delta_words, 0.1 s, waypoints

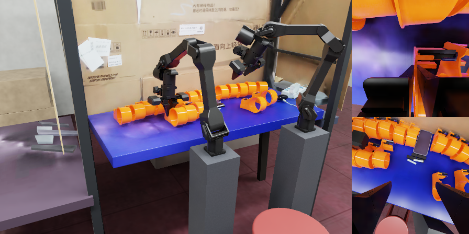R 284 365 1259, -33 85 41, 75 -2 66, 80. L -38 533 1219, -4 100 -6, 87 7 49, 2. Camera 573, 0 41 91, 100 1 0

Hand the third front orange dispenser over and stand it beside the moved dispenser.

R up 1 away 1 tipaway 0 open 1 L left 1 up 14 tipaway 0 close 2
